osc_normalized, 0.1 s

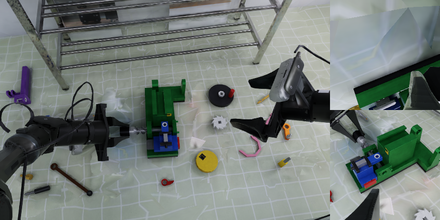R 335 -149 216, 49 65 -58, 81 -59 3, 100. L 383 134 43, 25 -67 -70, 92 -7 39, 26. Camera 92 59 676, 47 -7 -88, -14 -99 0

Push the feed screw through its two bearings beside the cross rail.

[0.000, 0.000, 0.000, 0.000, 0.000, 0.000, -0.99, 0.000, -0.012, 0.000, 0.000, 0.000, 0.000, 1.00]
